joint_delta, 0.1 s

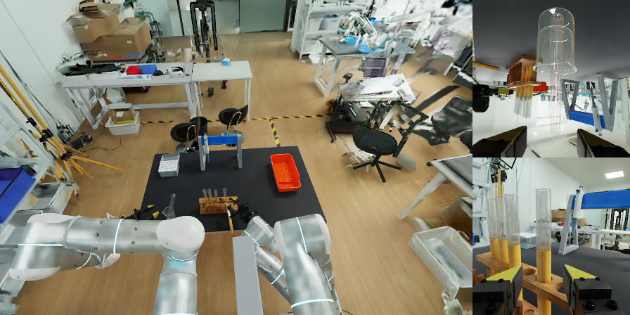R joints -16 113 -48 129 -21 105 -76, 606 21 108, 78 62 -4, 62 -78 0, 41. L joints 109 93 68 108 -36 19 -108, 553 446 160, 57 -81 -14, 82 57 0, 44. Camera -112 23 1243, 69 -5 -72, -8 -100 -1

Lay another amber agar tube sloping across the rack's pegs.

R527449507470506521507494 L500500500500500500500501
